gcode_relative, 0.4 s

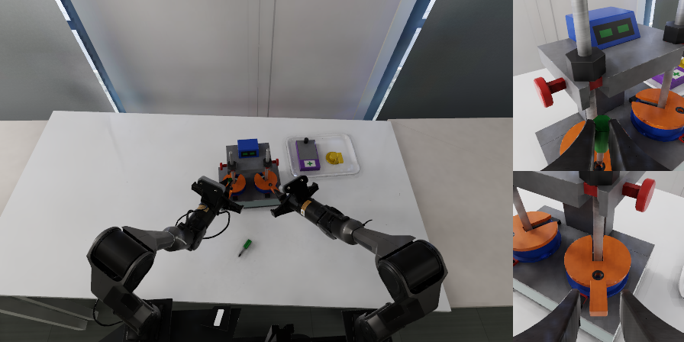R 368 -61 128, 69 52 -51, 60 -80 0, 30. L 374 105 152, 89 -38 -24, -41 -91 -8, 13. Camera -107 9 960, 55 1 -84, 4 -100 1

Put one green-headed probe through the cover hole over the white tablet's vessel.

T1 G91 G1 X0.0 Y0.0 Z0.0 A0.0 B0.0 C0.0 S30.5
T2 G91 G1 X-0.1 Y0.0 Z-0.3 A0.0 B0.0 C0.0 S0.0
